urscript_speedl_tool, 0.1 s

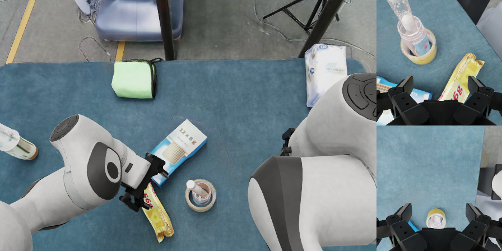R 195 572 128, 3 100 -2, 4 -2 -100, 85. L -108 755 128, 43 88 -22, -47 1 -88, 85. Camera 880, -3 92 39, 100 3 0

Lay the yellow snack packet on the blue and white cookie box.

speedl(in_tool([0.000, 0.000, 0.000, 0.00, 0.00, 0.00]), a=5) # right
rq_move(0) # right
speedl(in_tool([-0.037, 0.026, 0.001, -0.20, -0.48, 0.51]), a=5) # left
rq_move(1) # left
